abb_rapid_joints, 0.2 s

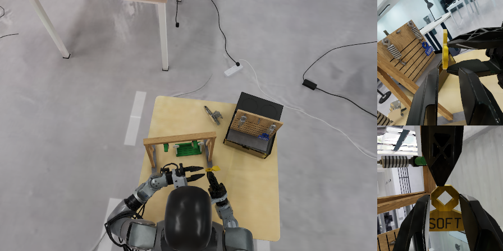R joints 10 -10 16 -19 -95 -8 -41, 226 -62 184, 74 44 51, -51 -14 85, 27. L joints -23 43 -27 -28 -14 -5 -33, 228 -31 183, 26 -97 0, -82 -22 -53, 19. Camera 9 22 1073, 42 1 -91, 7 -100 2
T_ROB_R: MoveAbsJ [10.5,-9.9,16.2,-19.3,-94.9,-7.5,-41.4], vmax, fine, tool0;
T_ROB_R: g_MoveTo 27.3;
T_ROB_L: MoveAbsJ [-23.0,43.4,-27.3,-28.0,-14.0,-5.4,-32.7], vmax, fine, tool0;
T_ROB_L: g_MoveTo 19.0;

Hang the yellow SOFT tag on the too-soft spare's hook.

T_ROB_R: g_MoveTo 0.0;
T_ROB_L: MoveAbsJ [-21.5,44.7,-25.7,-28.1,-15.4,-7.5,-33.5], vmax, fine, tool0;
T_ROB_L: g_MoveTo 19.3;
